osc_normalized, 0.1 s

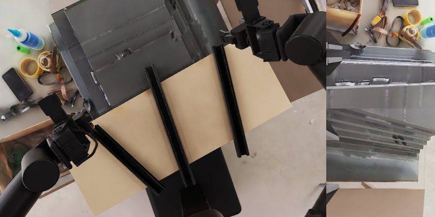R 573 -321 92, 49 8 -87, 17 -98 0, 67. L 469 241 87, 37 6 -93, 17 -98 0, 13. Camera 401 -39 910, 0 2 -100, -33 -94 -2

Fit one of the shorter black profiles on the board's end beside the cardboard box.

[-0.053, 0.071, 0.029, 0.005, -0.030, -0.018, -0.28, 0.000, 0.000, 0.000, 0.000, 0.000, 0.000, 0.73]
